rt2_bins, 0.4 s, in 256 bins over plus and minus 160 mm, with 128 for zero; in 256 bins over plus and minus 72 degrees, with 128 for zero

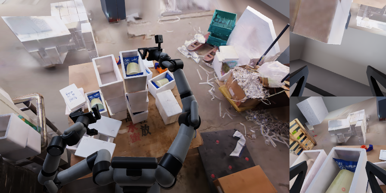R 636 -35 737, 72 67 -20, 57 -73 -37, 89. L 278 250 646, 94 3 -35, -13 95 -28, 89. Camera -151 -27 1382, 57 -1 -82, 1 -100 2

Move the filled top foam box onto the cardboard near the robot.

0 107 140 94 100 143 119 2 128 128 128 128 128 128 3
